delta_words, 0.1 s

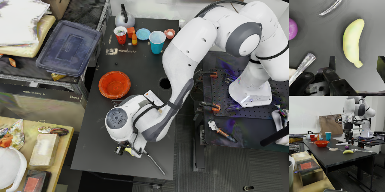R -90 963 245, 1 100 2, -39 2 -92, 57. Camera 1064, -1 89 46, 100 1 0

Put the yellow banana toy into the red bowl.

R right 1 down 33 near 2 tipnear 1 cw 1 open 1
